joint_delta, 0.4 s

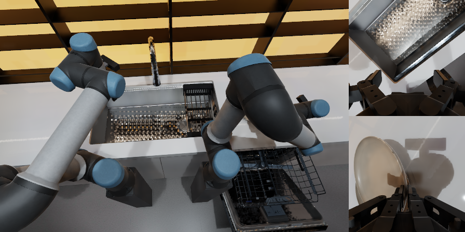R joints -263 -86 131 -135 -64 -26, 289 -628 99, 43 5 -90, -75 -53 -39, 6. L joints -204 -116 115 -88 -89 17, 334 256 316, -1 3 -100, -65 -76 -1, 85. Camera -197 -16 1027, 48 -3 -87, -7 -100 0

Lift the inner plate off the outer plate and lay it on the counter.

R500496498501500500494
